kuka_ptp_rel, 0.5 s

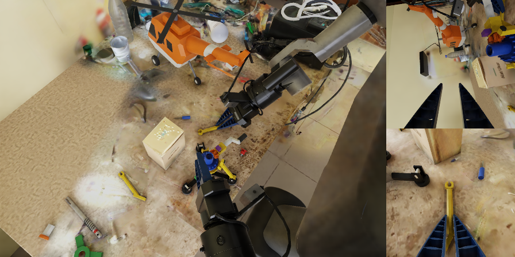R joints -25 -64 73 -92 -26 -2 -70, 310 -173 13, 41 57 -71, 80 -61 -2, 10. L joints 41 14 -18 -124 102 32 -65, 257 47 220, 74 -66 -14, -1 19 -98, 28. Camera 156 215 733, 27 -40 -88, -82 -57 0

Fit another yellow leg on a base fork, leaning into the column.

R: PTP_REL {A1 -0.27, A2 -6.59, A3 -0.59, A4 -10.51, A5 -1.48, A6 4.23, A7 1.29}
R: GRIP(0.0)
L: PTP_REL {A1 -1.53, A2 1.38, A3 -2.63, A4 0.23, A5 0.12, A6 -3.97, A7 -0.66}
L: GRIP(28.2)
